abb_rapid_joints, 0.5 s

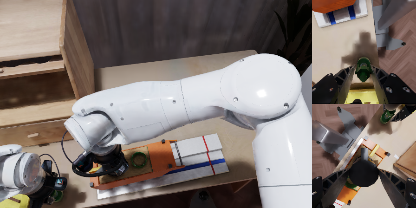R joints 12 -84 -21 -94 31 42 61, 340 83 153, 1 1 -100, 78 63 1, 69. L joints -28 -27 66 -117 -22 28 -40, 297 291 45, 1 0 -100, -99 15 -1, 36. Camera 88 -12 817, 54 -8 -84, -14 -99 0
T_ROB_R: MoveAbsJ [12.2,-83.9,-21.3,-94.5,30.5,41.5,61.3], vmax, fine, tool0;
T_ROB_R: g_MoveTo 69.4;
T_ROB_L: MoveAbsJ [-28.0,-27.5,66.4,-116.6,-22.0,28.1,-40.3], vmax, fine, tool0;
T_ROB_L: g_MoveTo 35.9;

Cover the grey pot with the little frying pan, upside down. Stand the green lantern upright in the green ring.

T_ROB_R: MoveAbsJ [10.6,-84.2,-22.2,-94.0,29.9,41.3,60.0], vmax, fine, tool0;
T_ROB_R: g_MoveTo 28.7;
T_ROB_L: g_MoveTo 0.0;
